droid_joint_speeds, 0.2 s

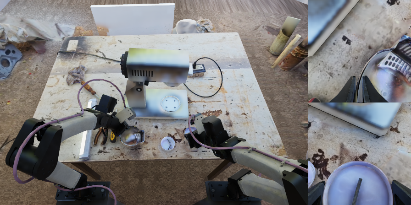R joints 30 65 18 -1 -2 4, 241 -165 68, 56 37 -74, 47 -88 -8, 72. L joints -20 90 42 -19 20 29, 279 148 54, 22 -44 -87, -81 -58 9, 7. Camera -107 -3 856, 55 2 -84, 0 -100 -2

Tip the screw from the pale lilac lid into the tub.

[0.81, 0.21, 0.32, -0.42, 0.74, 1.00, 0.32, -0.01, -0.01, -0.01, 0.02, 0.01, -0.01, 0.72]
